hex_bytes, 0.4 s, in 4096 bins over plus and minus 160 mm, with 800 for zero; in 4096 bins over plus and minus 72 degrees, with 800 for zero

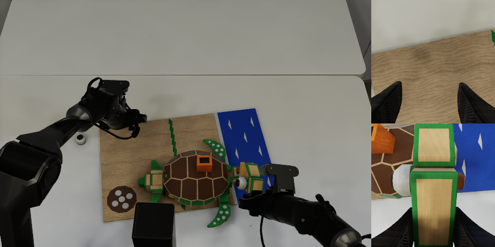R 156 946 458, -37 76 54, 92 36 12, 31. L -161 991 699, 12 91 39, 99 -9 -10, 51. Camera 1082, 0 82 58, 100 0 0

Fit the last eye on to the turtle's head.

80980B801800800800FFF7E356389B85170687E79F
